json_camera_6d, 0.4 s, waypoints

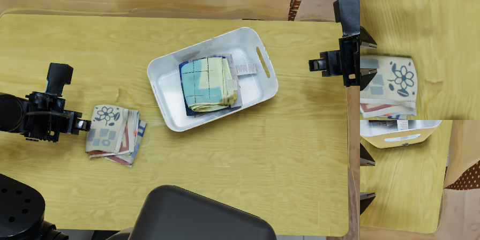R 337 -132 1010, -10 -8 99, 99 -14 8, 38. L -257 13 1105, 22 10 97, 96 14 -23, 30. Camera 1168, 0 -16 -99
{"right": {"position": [0.337, -0.132, 1.010], "rotation": [-0.127, -0.988, -0.091, 0.987, -0.135, 0.084], "gripper": 0.038}, "left": {"position": [-0.257, 0.013, 1.105], "rotation": [0.157, -0.985, 0.071, 0.963, 0.137, -0.232], "gripper": 0.030}}

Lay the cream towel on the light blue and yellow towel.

{"right": {"position": [0.337, -0.132, 1.010], "rotation": [-0.127, -0.988, -0.093, 0.987, -0.135, 0.086], "gripper": 0.039}, "left": {"position": [-0.248, 0.021, 1.146], "rotation": [0.158, -0.985, 0.073, 0.963, 0.137, -0.233], "gripper": 0.030}}
